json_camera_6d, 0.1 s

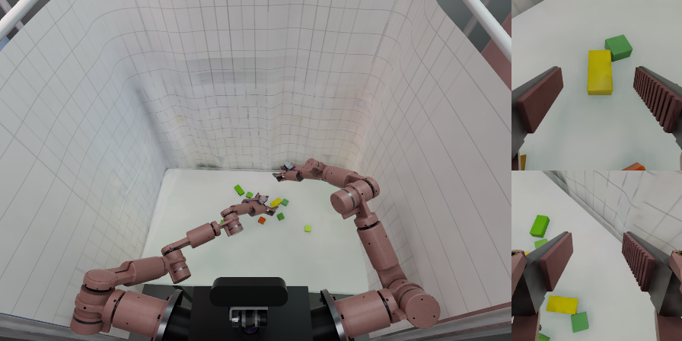R 110 6 1403, -48 -3 88, 71 -60 37, 47. L 79 159 1451, 59 -3 81, 63 65 -43, 66. Camera 1340, -1 -55 -83
{"right": {"position": [0.110, 0.006, 1.403], "rotation": [-0.512, -0.803, -0.305, 0.712, -0.596, 0.372], "gripper": 0.047}, "left": {"position": [0.079, 0.159, 1.451], "rotation": [0.515, -0.760, -0.397, 0.626, 0.650, -0.432], "gripper": 0.066}}

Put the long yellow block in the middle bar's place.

{"right": {"position": [0.106, 0.012, 1.404], "rotation": [-0.505, -0.808, -0.304, 0.714, -0.589, 0.380], "gripper": 0.048}, "left": {"position": [0.080, 0.168, 1.464], "rotation": [0.514, -0.761, -0.396, 0.626, 0.649, -0.433], "gripper": 0.067}}
